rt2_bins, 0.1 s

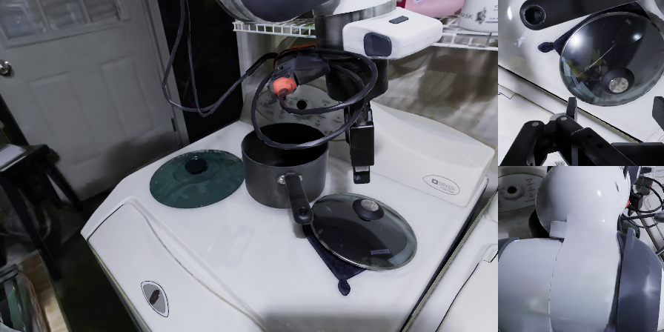R 569 -280 172, 7 -14 -99, 81 58 -2, 76. Camera 214 -461 439, 51 65 -56, 74 -66 -8

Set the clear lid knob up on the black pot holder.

1 128 128 128 128 128 128 35
